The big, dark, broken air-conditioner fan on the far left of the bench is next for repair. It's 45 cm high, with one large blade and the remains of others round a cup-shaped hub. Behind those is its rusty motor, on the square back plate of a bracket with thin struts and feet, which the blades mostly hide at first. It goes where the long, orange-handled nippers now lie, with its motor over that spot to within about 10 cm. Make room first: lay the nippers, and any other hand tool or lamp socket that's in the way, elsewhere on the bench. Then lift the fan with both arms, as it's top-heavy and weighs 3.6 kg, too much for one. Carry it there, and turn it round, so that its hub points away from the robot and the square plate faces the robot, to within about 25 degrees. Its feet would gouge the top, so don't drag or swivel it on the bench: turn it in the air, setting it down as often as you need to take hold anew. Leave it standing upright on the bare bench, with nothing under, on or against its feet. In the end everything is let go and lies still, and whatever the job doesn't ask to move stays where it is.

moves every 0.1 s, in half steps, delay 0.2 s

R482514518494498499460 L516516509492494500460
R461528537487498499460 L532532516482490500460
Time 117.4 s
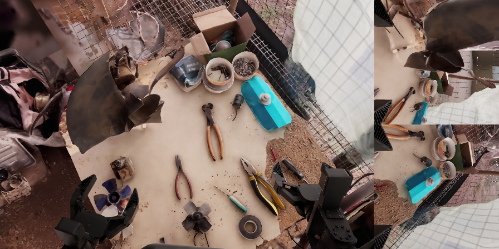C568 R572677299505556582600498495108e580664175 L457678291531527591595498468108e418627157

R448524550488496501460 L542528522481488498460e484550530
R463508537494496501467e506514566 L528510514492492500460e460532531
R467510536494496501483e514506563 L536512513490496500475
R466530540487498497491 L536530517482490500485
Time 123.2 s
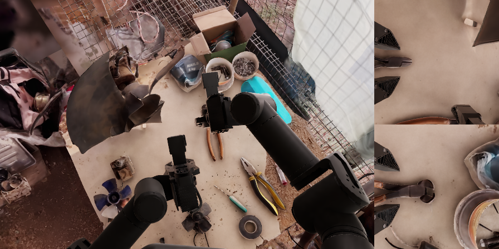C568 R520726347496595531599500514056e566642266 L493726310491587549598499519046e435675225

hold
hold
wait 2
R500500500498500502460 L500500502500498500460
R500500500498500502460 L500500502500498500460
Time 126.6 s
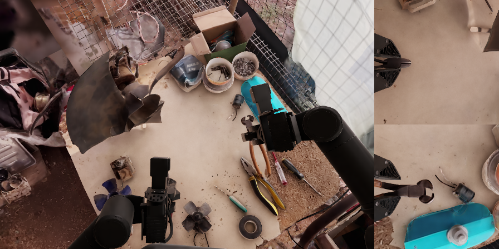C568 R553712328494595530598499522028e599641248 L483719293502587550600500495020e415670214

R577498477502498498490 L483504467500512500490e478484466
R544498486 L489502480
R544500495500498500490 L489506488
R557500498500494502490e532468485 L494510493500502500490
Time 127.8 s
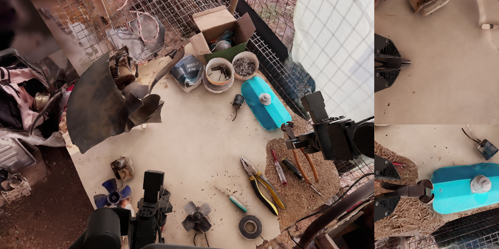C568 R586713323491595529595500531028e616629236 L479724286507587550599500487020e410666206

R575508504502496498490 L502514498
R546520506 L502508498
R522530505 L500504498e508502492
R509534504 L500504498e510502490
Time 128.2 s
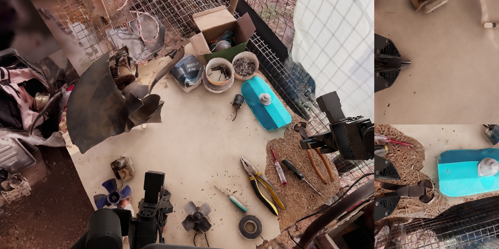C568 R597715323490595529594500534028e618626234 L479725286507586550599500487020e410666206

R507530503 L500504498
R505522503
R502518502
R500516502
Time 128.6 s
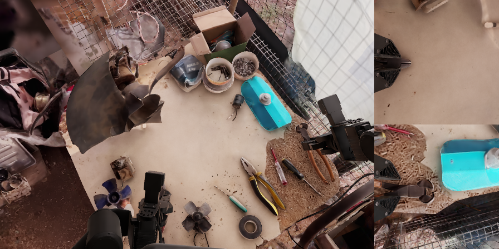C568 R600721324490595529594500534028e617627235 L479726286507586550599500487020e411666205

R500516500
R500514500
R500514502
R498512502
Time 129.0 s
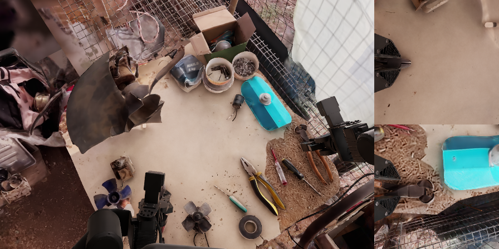C568 R600724324490595529594500534028e617628235 L479726286507586550599500487020e411666205

R498508500
hold
hold
hold
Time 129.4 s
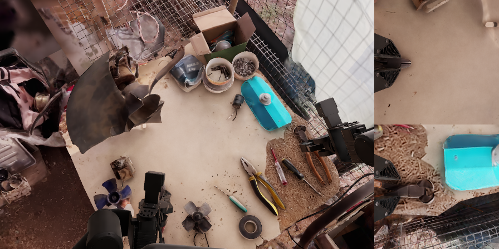C568 R600726324490595529594500534028e616629235 L479726286507587550599500487020e411666205

R500494502500500500540 L500492500500502500519
R498488500500500500540 L498486500500502500519
R494452501507498503540 L495448503506504501516
R490422502511494506540 L491414506510506500506
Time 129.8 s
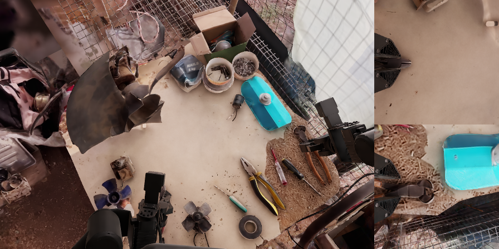C568 R600725325490595529594500534040e617628235 L479726285507587549599499486026e410666205

R474436502514494507540 L478414513514506497500
R449460501514494507535 L461428519516504497500e464474483
R439478493511492506522 L458442513512502499500e463472481
R437484493510494506510 L452450517512502499500
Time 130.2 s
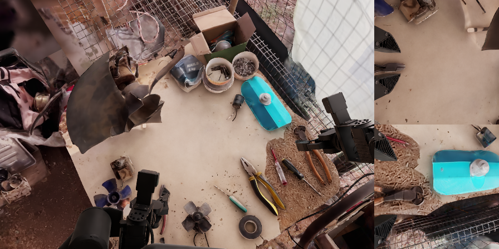C568 R595713326485592536593501537092e620624230 L476712286510583554598500482036e405663204

R433490494510494506500 L443454521516502497500
R427492495512494508500 L437454520516502499500
R456496493507496505500 L459472509508502500500
R456496493505496503500e496518491 L460474515510502500500
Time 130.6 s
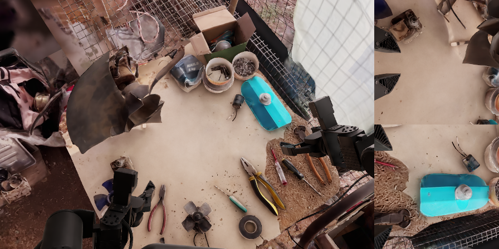C568 R581709326479588544591502541109e621625227 L466702290514578561598499480036e395654201

R442492498509494504500e494522491 L450466523514502497500
R421492495510492508500 L438462524514502499500
R454498494505496505500 L458476513508500500500
R452494496507496505500 L459480517508506500500e469440488
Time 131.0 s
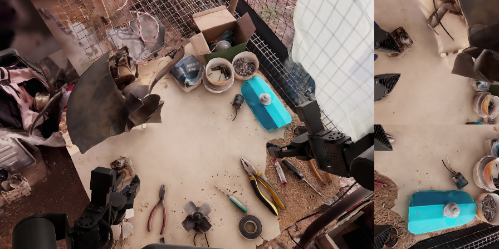C568 R570707325474584548590502544109e620628225 L457696293516572567597499478036e386642196

R440490497511496506500 L453474529511512495500e468424484
R423492492510492508500 L434474533512512497500
R454498494505496505500 L455486518506506501500
R454496496507496505500 L454486522506504501500
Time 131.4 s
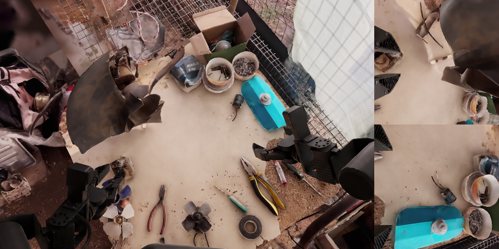C568 R559705325470579553588502547109e620631224 L448691298523567571596498471036e381629192

R440494497510494506500 L452480533509512496500
R423494492510492506500 L433478541514512497500
R451498492505496503500 L455486526508506500500
R449496493505496505500e485526497 L455486526508504500500
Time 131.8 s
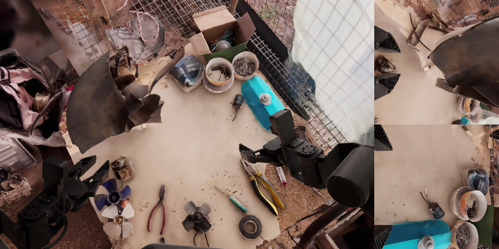C568 R548703325465574557586502550109e618634224 L439688303530562572593497464036e380622188

R440492497510494506500e481534496 L452480535511510495500
R423492492510492508500 L435480541512510497500
R452496494505496505500 L457486528508506498500
R452496494507496505500 L466486530508508498500
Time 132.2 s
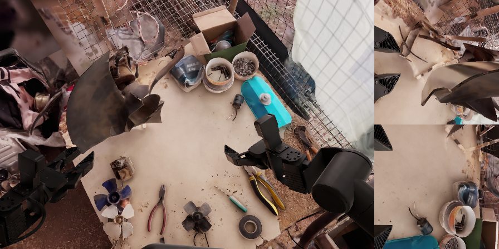C568 R536701325460569560584501554109e615639225 L429686309536557574590498457036e380619187

R438492497511496506500 L466482540511514495500
R420492489510492508500 L452478551514512497500
R451498490505494505500 L470486533508506498500
R454496494505496505500 L485488536510506500500
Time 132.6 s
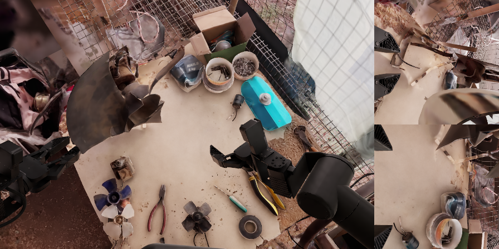C568 R525699325456563564583500556109e611644225 L421683315543552574587498450036e379620189

R438492497510496506500 L492486549515512501500
R421492493510494508500 L488488558516512500500
R451498492505494505500 L494490536510508500500
R452500496505496503500 L507496540511508502500
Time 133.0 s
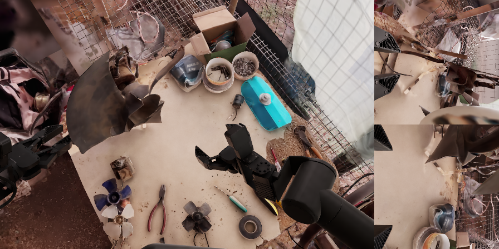C568 R513697325451557566581500559109e607648227 L416682323548546574583502445036e376622196

R441498503507496505500e462532506 L518496555515510505500
R420496501508494507500 L523494567517512504500
R455502500505496503500 L513494542511508502500
R453504502505496503500 L518496543511506502500
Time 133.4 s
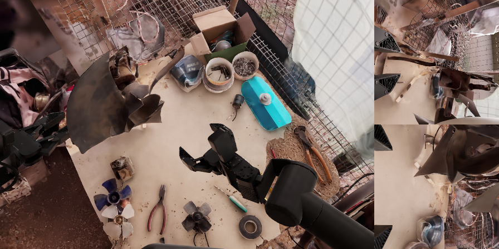C568 R502695325447551568579499562109e601653229 L417681333552541575579509440036e374625205

R443504510505498503500 L529498557515510505500
R428502510505496505500 L534496564517512504500
R453500508505496503500 L524496546511508504500
R462502504503496503500 L519498539509506502500
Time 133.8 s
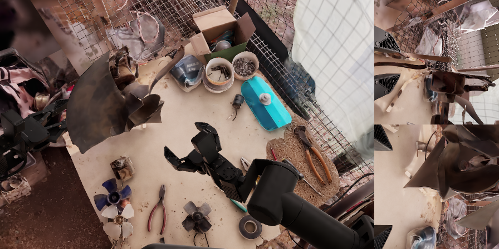C568 R491695327445547569577498564109e594658231 L421682343556536575575516436036e373626216

R465500508505498503500 L519494539511506502500
R464502504 L518494535511506502500
R470504503502498502500 L517492529509504502500
R476502503 L515494523506504501500
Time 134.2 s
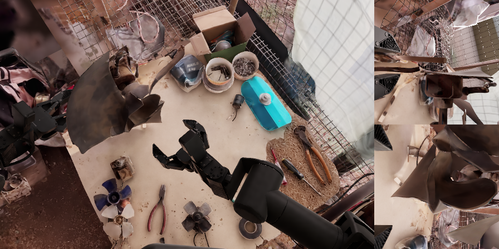C568 R483695329442543569576498565109e588660234 L424682350558532575572522434036e373628225

R482502502 L513492520506504501500
R484500503502498500500 L510494516
R486502503 L510492516504502499500
R486502501e485508497 L509494514504502501500
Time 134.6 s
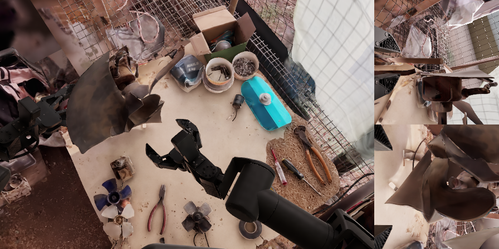C568 R478695329441542569576498565109e585661235 L426682355560530574570525433036e375632229

R486500501502498502500e485508497 L509494514506502501500
R490504500 L509494512
R496506499 L508494507
R495504497 L505492503
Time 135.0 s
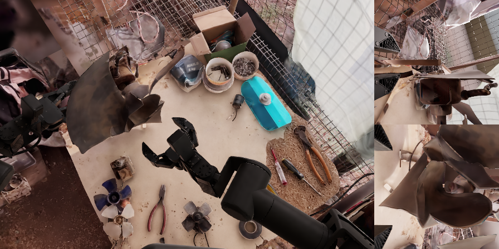C568 R476695330440540569575497566109e582662235 L427682357560529574569527433036e376634231

R497504497 L504496501
R499504496 L504494501
R499502496 L504494501
R497502497 L502496502
R500502498
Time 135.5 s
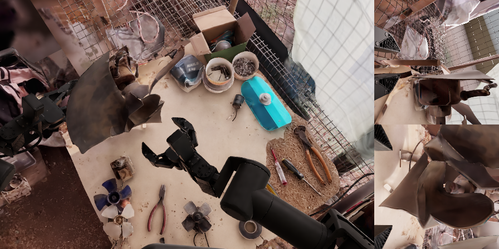C568 R475695330440540569575497566109e582662235 L428682358560529574569528433036e376634231

hold
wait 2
R484512522 L517506523500502500500
R472522541500502500500 L531510540
R479514533 L526502533
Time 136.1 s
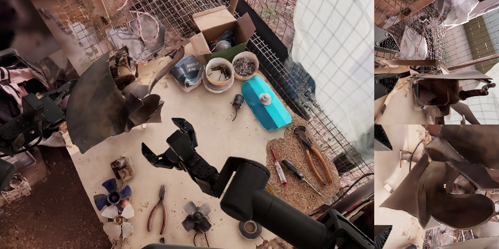C568 R475696331440541569575497566109e581662236 L429682358561528574569528433036e377635232

R481510527 L521502528
R480512529 L521510528
R479510527 L522508526
R484508522 L517504523
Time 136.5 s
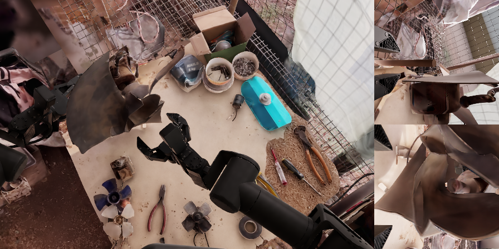C568 R470700337441541570575497566109e575663239 L434684365561528574569528433036e381641237

R491504514 L509502514
R490500512 L508500510
R488498513 L508500510
R488498513e495488522 L510500510
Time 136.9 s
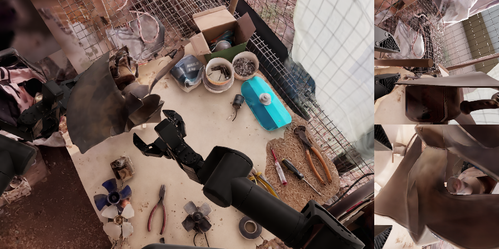C568 R468702340441541570575497566109e571663242 L437685368561528574569528433036e384644240

R490498512e496488521 L508502510
R493498516 L508502510
R493498514 L508500510
R494498510 L506500507
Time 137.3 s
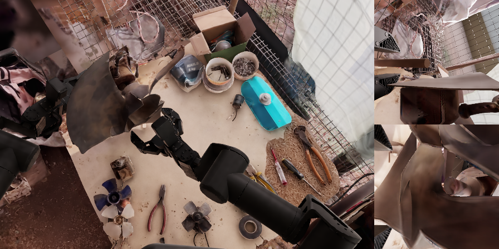C568 R466702342441541570575497566109e569662244 L439685371561528574569528433036e385645242

R497498505
R498498502
R498496502
R500496502
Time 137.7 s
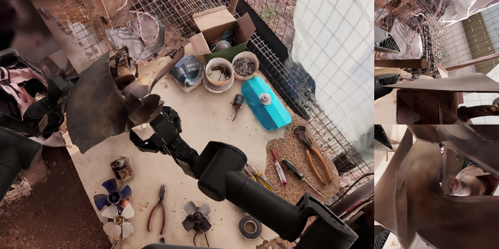C568 R465702343441541570575497566109e568661245 L440685372561528574569528433036e386646243

R500496502
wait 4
R500500502500500500460 L502500500500502500463
R500500502500500500460 L500500500500502500463
R500500500500500500460 L500498500500500500474
R500502500498500500460 L502498500500500500489
R500502500498500500460 L502498500500500498489
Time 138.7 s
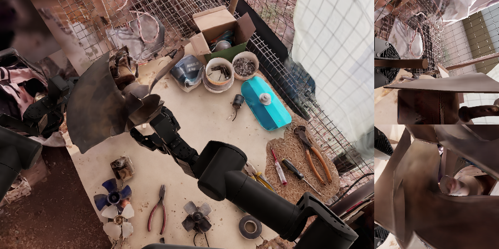C568 R465702344441541570575497566086e568661245 L439685372561528574568528432012e386646243

R500500500500500500460 L500498500500500498489
R500500500500500500460
R500496500 L502494500
R500490500 L500488500
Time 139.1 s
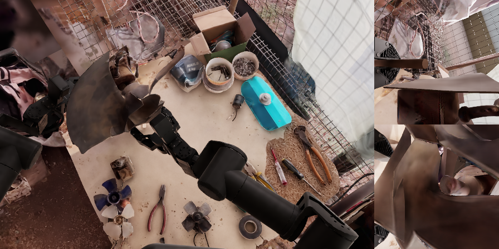C568 R465702344441541570575497566084e568661245 L439685372561528574568528432012e386646243

R500484500 L502484500
R498480502 L500478502
R497474505 L501472504
R497468507 L499468504
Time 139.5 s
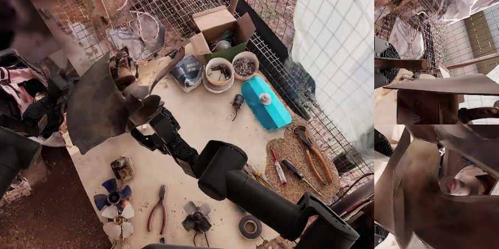C568 R465702343441542569575497566084e569661246 L440685371561530573568526432012e385645243

R498462509e510486516 L499462506
R496456511505502505490e510484518 L500456510506500499490
R495456515507500505490 L499458513508500498490
R493456516508500507490 L497458515510498498490
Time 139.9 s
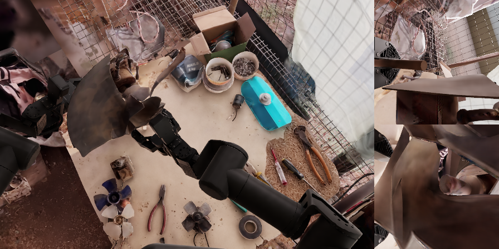C568 R465702341442545568575498566084e570660247 L440686370562532572568525431012e384644242

R492456518508502507490 L498458517510498498490
R492458518508502507490 L498458517510500498490
R492456518508502507490 L498456517510500498490
R492456518508502507490 L498456517510498498490
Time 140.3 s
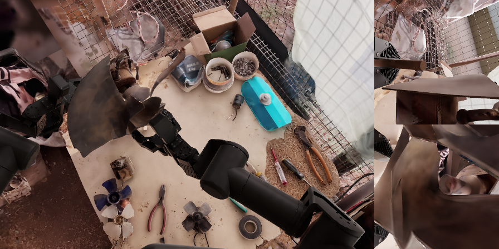C568 R466702341442545567575498566084e571659247 L440686369562532572568525431012e384643242

R493460516508502507490 L497462515508498498490
R494470511505500505490 L498472511505500497490
R497484505 L499488504
R498492502
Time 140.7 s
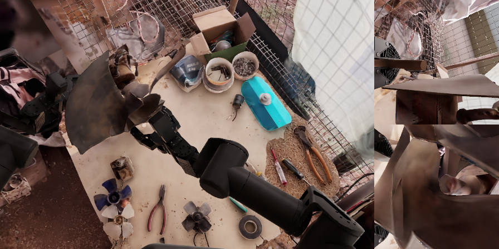C568 R465699343441543569575497566084e570659248 L440681371562530573568527432012e384643242

R500496502
R500496502
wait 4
R504494499 L503496497500498500490
R508490500500498500490 L505492497
R518488498500494498490 L510492492500496500490
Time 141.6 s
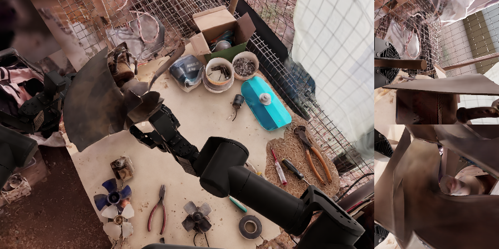C568 R465697343441542569575498566084e571659248 L440680371562528573568527432012e384643242

R526492496500492498490 L516494488498492500490
R534494497500490498490 L523496483498490500490
R538496496500490498490 L524494480500490502490
R540498495500490498490 L528498479500490502490
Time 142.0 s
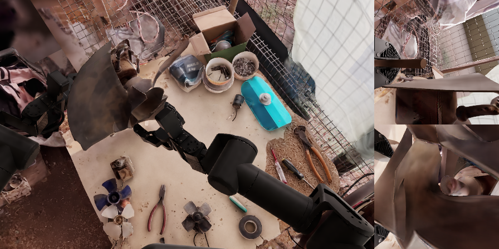C568 R468694343437541566572498569084e576657248 L442678370558528576572526436012e383642240

R540502495500488498490 L528502479500488500490
R542504495499488496490 L528506478498488500490
R540504495499488496490 L528506478498488500490
R540504495502488498490 L528504478500488502490
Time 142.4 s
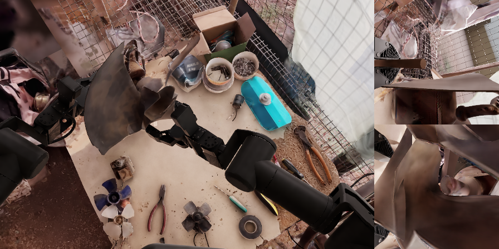C568 R476693342432542560566498575084e584653248 L447676367551528581578526442012e382642237

R542506495502488498490 L527506476500488502490
R541508493500486498490 L529508473500488502490
R541510493497486497490 L529510473498488502490
R542510495497486497490 L529510473498488502490
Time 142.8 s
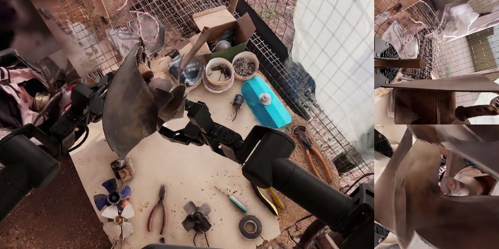C568 R483692341427542554558496581083e591650246 L453676363543527586583525450012e383645235

R542510495500486498490 L530510471500486502490
R544510495500486498490 L532510470500486502490
R543512493497486497490 L532510468500486502490
R541508493497486497490 L530508469500486502490
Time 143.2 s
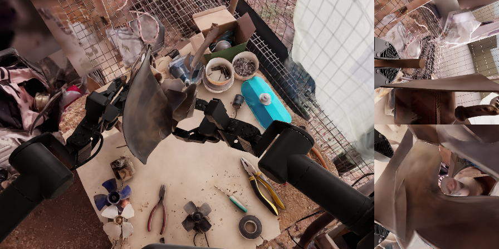C568 R491692340422542546549495587083e596646246 L458676359534527590588524459012e386649233

R540506495498486498490 L532504468500486502490
R540508495498486498490 L532506468500486502490
R540508495498486498490 L532504468500486502490
R540506495498486498490 L532504468500486502490
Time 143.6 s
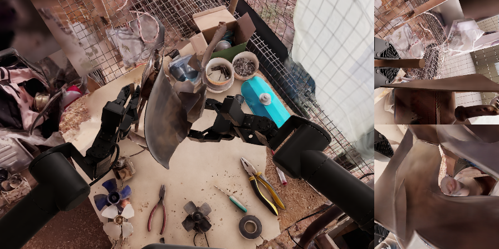C568 R498692338418543537538495592083e600643245 L463677353524527593592523470012e392655231

R538506496500486498490 L532504468501486504490
R536506494498486498490 L532504466503486503490
R536506494498486498490 L531504465502486502490
R534506495498486500490 L529504465500486502490
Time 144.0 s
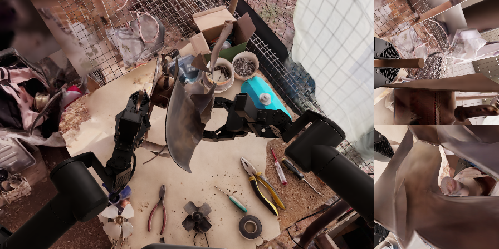C568 R505692337414544527527494596083e601641246 L468677348512527596595523481012e399661229

R532504495496486501490 L529502465500486502490
R532506495496486499490 L529502465500486502490
R530504496498486498490 L529500463503486503490
R527504494498486498490 L529500463503486503490
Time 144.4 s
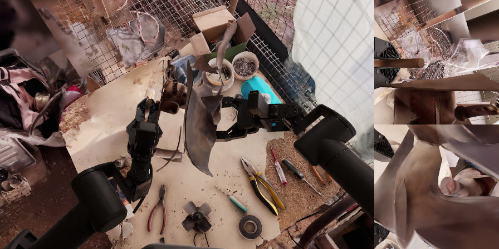C568 R511692335412545516515493599083e601639247 L473678342502527596597522492012e408667227

R527506494496486499490 L529502463500484502490e561524479
R525512494496488501490e480508513 L527508465500486502490e556520477
R521516493496490501490e480512511 L523512466500488502490
R515518493494492501490 L520514471499492504490
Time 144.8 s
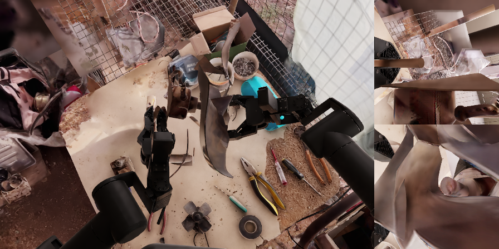C568 R516692334411545506503492600083e599639250 L478677336490525596598521504012e418672224

R513516495494494501490 L517512476499494504490
R509512496494496501490 L514508479501494504490
R508510498494498501490 L514506481
R508508498494498501490 L513506483501496504490e508502500
